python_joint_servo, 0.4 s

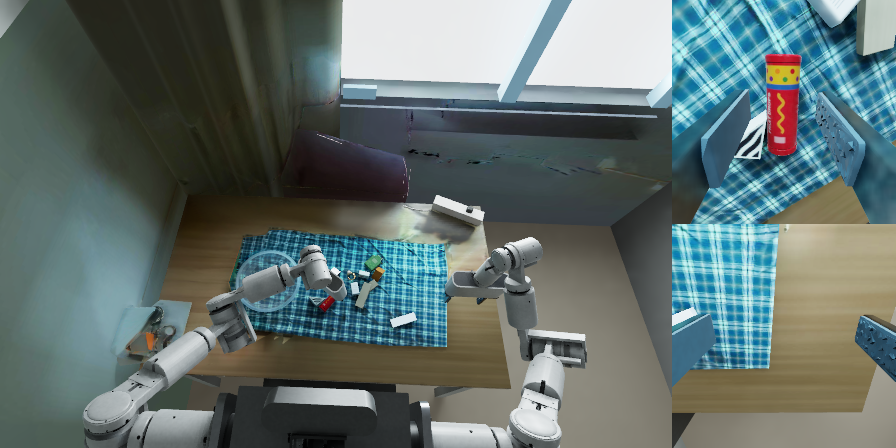R joints -49 57 78 -101 46 132 22, 406 -419 134, 0 -1 -100, -1 -100 1, 94. L joints -137 -112 155 -60 -38 90 -30, 434 5 67, 0 -17 -99, -62 -77 13, 42. Camera 22 -21 1288, 49 1 -87, 4 -100 1
right.servo_j([-0.856, 0.999, 1.363, -1.768, 0.800, 2.307, 0.382])
right.gripper.move(0.094)
left.servo_j([-2.393, -1.961, 2.707, -1.054, -0.667, 1.577, -0.522])
left.gripper.move(0.042)

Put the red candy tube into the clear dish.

left.servo_j([-2.349, -1.949, 2.732, -1.053, -0.646, 1.540, -0.513])
left.gripper.move(0.041)
